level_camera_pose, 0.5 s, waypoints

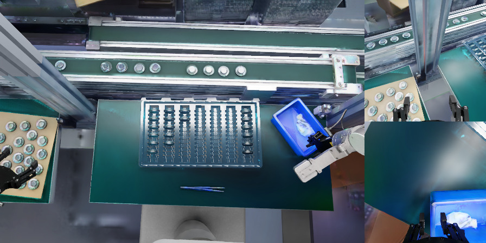R 386 910 129, -10 100 1, -57 -6 82, 28. L -394 761 82, 30 61 74, 93 0 -37, 70. Camera 961, 0 97 23, 100 0 0
R596727282490600501443494582028 L401690270530561574593500463070

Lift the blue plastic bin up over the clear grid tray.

R597729282492600500443495582000
